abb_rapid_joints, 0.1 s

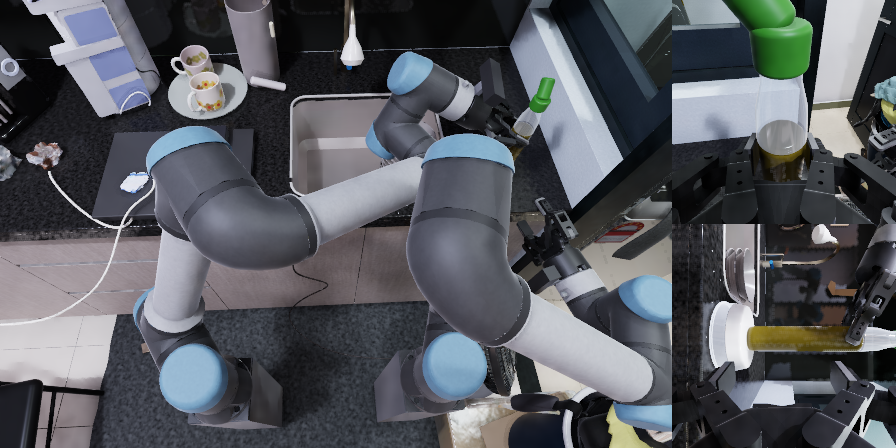R joints -288 -105 134 -32 -33 -268, 292 -452 103, 96 27 -2, 2 1 100, 85. L joints -237 -63 81 -164 -125 22, 424 -415 210, -12 -88 -46, -99 13 0, 38. Camera -112 -9 835, 48 -3 -88, -4 -100 1
T_ROB_R: MoveAbsJ [-288.2,-104.7,134.3,-31.8,-33.4,-268.3], vmax, fine, tool0;
T_ROB_R: g_MoveTo 84.9;
T_ROB_L: MoveAbsJ [-237.1,-62.6,81.4,-164.2,-125.2,22.0], vmax, fine, tool0;
T_ROB_L: g_MoveTo 38.3;

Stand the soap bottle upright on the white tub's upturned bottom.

T_ROB_R: g_MoveTo 85.0;
T_ROB_L: MoveAbsJ [-237.0,-62.4,81.3,-163.7,-125.2,22.1], vmax, fine, tool0;
T_ROB_L: g_MoveTo 68.2;
